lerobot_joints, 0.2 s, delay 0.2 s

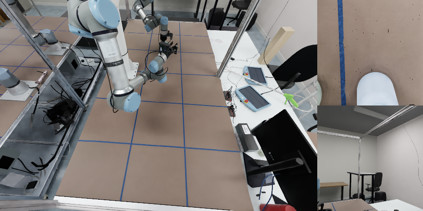R joints 32 -68 94 18 83 21, 478 -95 389, 49 87 9, 87 -49 1, 39. L joints -35 -100 -110 -101 -114 -63, 384 325 77, 0 0 -100, -2 -100 0, 88. Camera 403 -1129 998, -2 57 -82, 100 6 1
{"right_j1.pos": 32.5, "right_j2.pos": -67.9, "right_j3.pos": 93.6, "right_j4.pos": 17.6, "right_j5.pos": 82.7, "right_j6.pos": 20.6, "right_grip.pos": 44, "left_j1.pos": -35.4, "left_j2.pos": -100.0, "left_j3.pos": -110.1, "left_j4.pos": -100.7, "left_j5.pos": -113.6, "left_j6.pos": -63.1, "left_grip.pos": 100}

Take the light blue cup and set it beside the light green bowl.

{"right_j1.pos": 32.5, "right_j2.pos": -67.9, "right_j3.pos": 93.6, "right_j4.pos": 17.6, "right_j5.pos": 82.7, "right_j6.pos": 20.6, "right_grip.pos": 45, "left_j1.pos": -37.1, "left_j2.pos": -99.8, "left_j3.pos": -114.6, "left_j4.pos": -95.9, "left_j5.pos": -114.8, "left_j6.pos": -61.7, "left_grip.pos": 100}
